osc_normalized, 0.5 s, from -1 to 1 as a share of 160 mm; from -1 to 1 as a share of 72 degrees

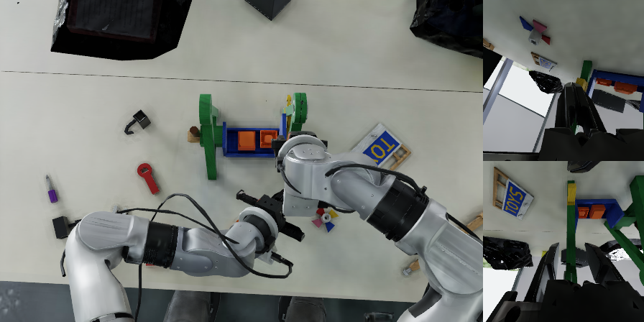R 350 -48 153, 49 3 -87, -8 100 -1, 38. L 282 -51 62, 66 -48 -58, 36 88 -32, 0. Camera 145 19 834, 24 2 -97, 10 -100 0

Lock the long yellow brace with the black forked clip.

[-0.022, 0.064, 0.269, 0.327, 0.023, -0.067, 0.30, 0.000, 0.000, 0.000, 0.000, -0.002, -0.001, 1.00]
